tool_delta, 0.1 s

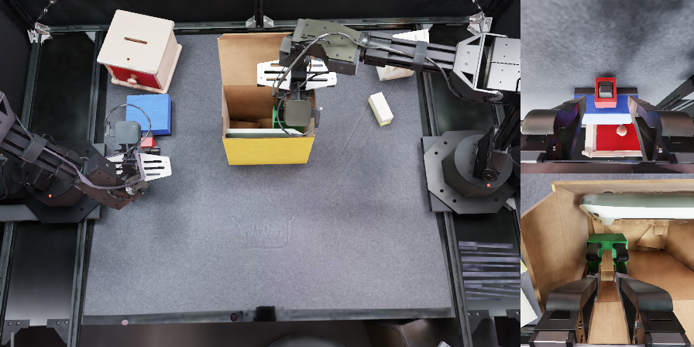R 61 837 420, -2 100 0, -100 -2 0, 16. L -286 966 347, -3 73 69, -100 0 -4, 49. Camera 1010, -1 96 29, 100 1 0

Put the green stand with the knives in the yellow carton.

R501497502502500500484 L500500500500500500501
